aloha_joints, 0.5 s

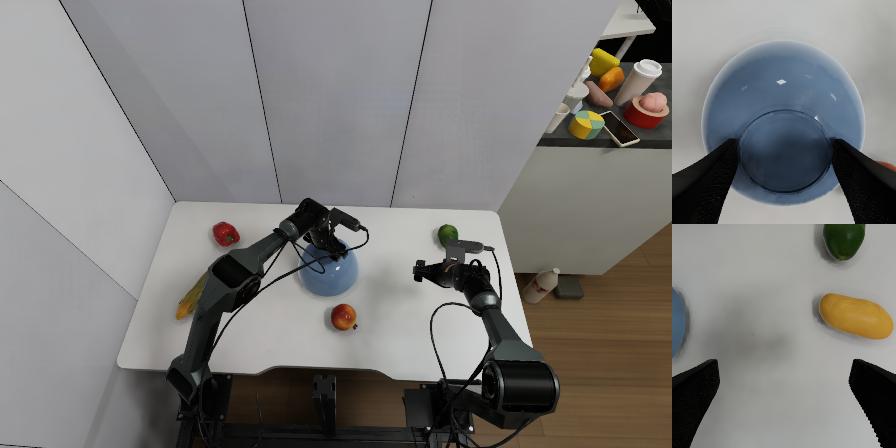R joints -1 73 -42 6 33 3, 305 -288 181, 48 9 -87, -6 -99 -14, 99. L joints -37 128 -110 -2 67 0, 395 16 131, 11 -12 -99, -59 -80 3, 73. Camera -170 -36 1091, 57 3 -82, 4 -100 0
[-0.651, 2.232, -1.924, -0.028, 1.171, -0.002, 0.73, -0.012, 1.280, -0.728, 0.109, 0.567, 0.049, 0.99]

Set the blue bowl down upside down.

[-0.657, 2.273, -1.934, -0.018, 1.154, -0.010, 0.61, -0.001, 1.275, -0.708, 0.020, 0.522, 0.025, 1.00]
